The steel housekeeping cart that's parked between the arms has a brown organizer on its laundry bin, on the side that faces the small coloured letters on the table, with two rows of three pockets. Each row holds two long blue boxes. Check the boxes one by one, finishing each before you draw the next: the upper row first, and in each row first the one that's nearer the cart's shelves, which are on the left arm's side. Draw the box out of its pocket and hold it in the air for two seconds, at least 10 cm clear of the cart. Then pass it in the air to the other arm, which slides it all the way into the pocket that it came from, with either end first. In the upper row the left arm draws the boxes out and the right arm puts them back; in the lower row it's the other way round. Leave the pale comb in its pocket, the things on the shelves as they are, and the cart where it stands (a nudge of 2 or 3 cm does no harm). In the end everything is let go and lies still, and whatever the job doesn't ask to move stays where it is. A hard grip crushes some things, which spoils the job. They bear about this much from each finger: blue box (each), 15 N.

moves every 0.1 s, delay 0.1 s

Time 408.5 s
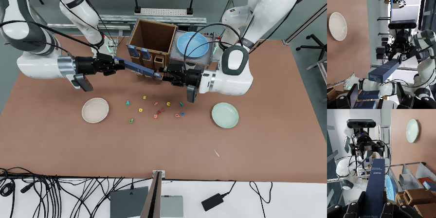C570 R458619346597517518482598505033e371566444 L498624338405518526482402501068e624576416

R499509498498501488500 L491505496499493511500
R500508498498501488500 L492505496499493511500
R499506498499500490500 L495506496499494508500
R500505499499499491500 L495507496499495506500
R500504500499499491500 L495506496499495506500
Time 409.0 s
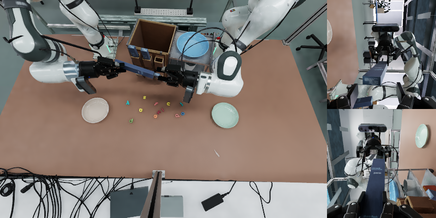C570 R458623345599507515493600501033e370567441 L494624338403504523495400500068e624578413

R500501500500499493500 L497506496499495504500
R500501501501499494500 L498506496499495503500
R501499502501499496500 L500507496499496501500
R501499502501499496500 L501507496499496500500
R501499502501499497500 L501507496499496500500
